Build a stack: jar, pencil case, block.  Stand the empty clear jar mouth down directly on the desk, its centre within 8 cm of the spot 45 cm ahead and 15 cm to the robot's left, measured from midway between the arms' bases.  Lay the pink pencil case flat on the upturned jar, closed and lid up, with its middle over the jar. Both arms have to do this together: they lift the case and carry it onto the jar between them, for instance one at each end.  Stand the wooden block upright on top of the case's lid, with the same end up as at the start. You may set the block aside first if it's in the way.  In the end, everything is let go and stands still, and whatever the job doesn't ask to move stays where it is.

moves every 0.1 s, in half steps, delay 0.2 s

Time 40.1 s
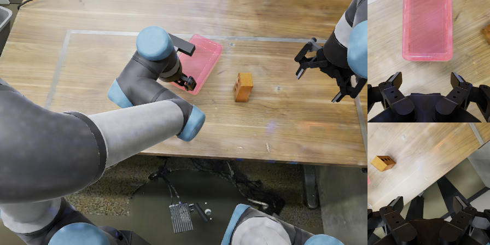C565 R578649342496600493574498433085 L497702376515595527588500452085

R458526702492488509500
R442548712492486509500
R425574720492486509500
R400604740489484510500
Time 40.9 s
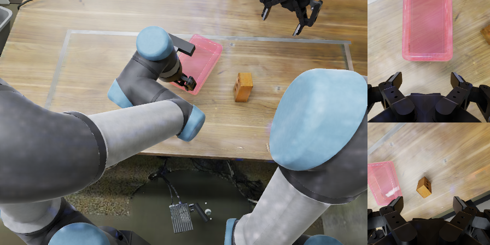C565 R565659395489598485582500442085 L497702376515595527588500452085

R385640645490488508500
R375656636491488506500
R362674630488488507500
R388640599492490505500
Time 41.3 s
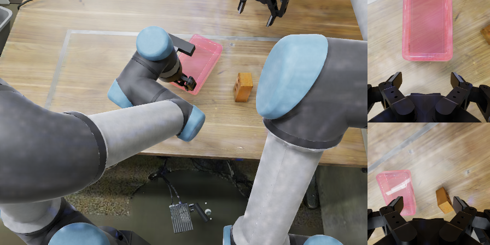C565 R552674414487597480584500446085 L497702376515595527588500452085

R391640584492492505500
R399632568492492505500
R408620555493494503500
R425598542493494503500
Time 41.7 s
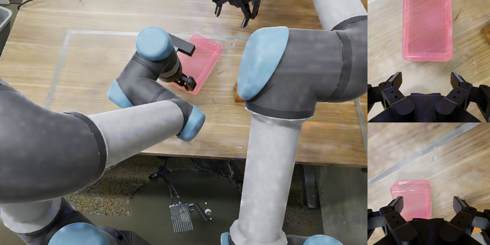C565 R538692428486596476587500450085 L497702376515595527588500452085

R448568526
R467542514
R481524507
R491512503
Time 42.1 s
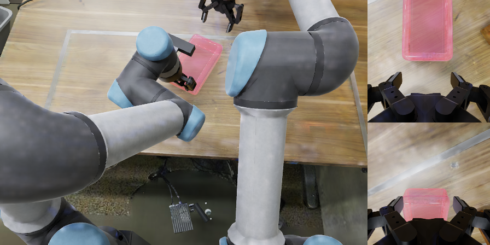C565 R529704433485595473588500452085 L497702376515595527588500452085

R493508503
R494504501
hold
hold
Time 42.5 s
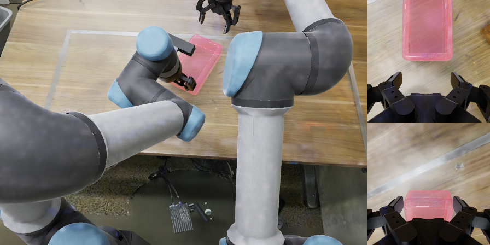C565 R528706434485595472588500453085 L497702376515595527588500452085

hold
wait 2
R503508499501500498490 L502510501500500500491
R503518499501500498490 L502522501500500500491
R504526498501500498490 L503534502500500500491
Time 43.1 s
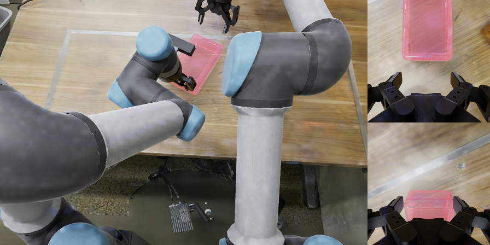C565 R527706434485595472588500453085 L497702376515595527588500452085

R504528498 L503536502
R502534497500500500491 L503542502500500500488
R502538497500500500492 L503546502499500502492
R502540497500500500492 L503548502499500502492
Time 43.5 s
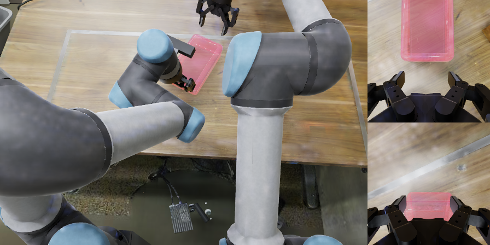C565 R527708434485595473588500453075 L497705376515595527588500452076

R503540495500500500485 L503550502499500502486
R503542495500500500492 L503550502500500500490
R503536495500500500493 L503544502500500500494
R503532495499500502489 L505542503500500500489
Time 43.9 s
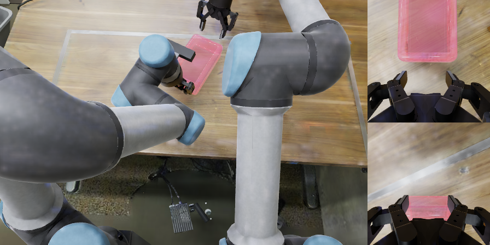C565 R527712434485595473588500453067 L497710377515595527588500452068

R502528494 L505540503498500499493
R501524491497500501495 L506534506497500501494
R499520490498500499495 L507528507497500501494
R499518487 L507522512
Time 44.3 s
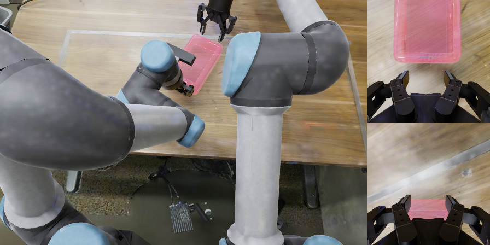C565 R527716433485595473588501453058 L498715377515595527588500452060

R498514484 L509516515
R495512482 L510510518
R495506482 L511508519
R494500484 L510504518
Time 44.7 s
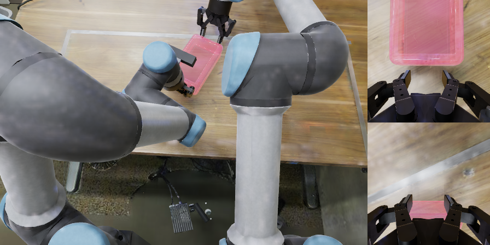C565 R527718432485595473588500453055 L498718378514595526588500452055

R494496487 L509504515
R497494491 L505504510
R497494493 L503504507
R499494494 L504502505
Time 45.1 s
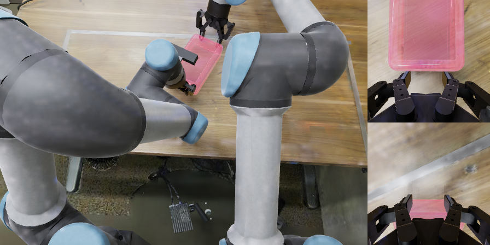C565 R526719430485595473588500452055 L499718380514595527588500452055

R499496494 L504502505
R497484493 L502488504
R497472493 L502476504
R498460492 L502464504
R497452493 L502454504
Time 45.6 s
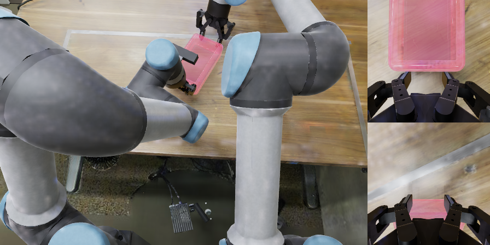C565 R526719430486595473588500452055 L500718381514595526588500452055

R497446493 L502450504
R496444495 L502446504
R496442495 L502444504
R496454495 L504454505
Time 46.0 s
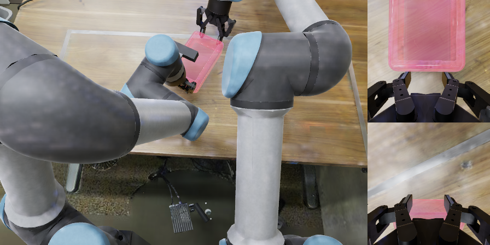C565 R526714430486595473588500452055 L499714380514596526588500452055

R498464496 L503466507
R498476496 L503478507
R498484496 L503486507
R498488496 L503490507
